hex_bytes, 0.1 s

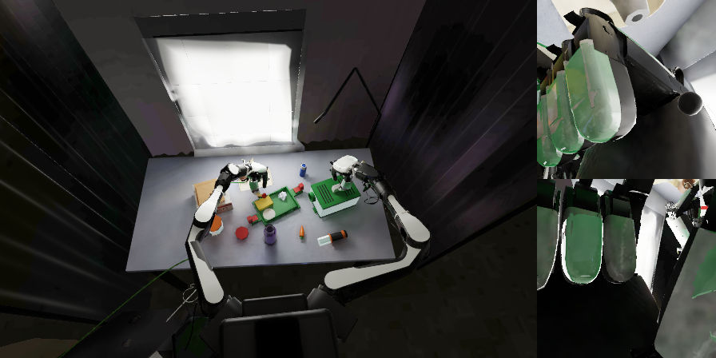R 283 1113 635, -63 72 -29, 34 -7 -94, 34, tips 47 101 70, 48 42 73, 23 73 8, 36 71 -7, 49 71 -22. L -67 1221 666, 51 67 -53, 47 30 83, 42, tips 27 -106 77, 27 -37 80, 18 -73 13, 35 -70 1, 50 -70 -13. Camera 1280, -2 86 51, 100 2 0

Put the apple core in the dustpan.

80080080080080080095E8008008008008008008008008008008008008008008008038047FB80080080097C800800800800800800800800800800800800800800800
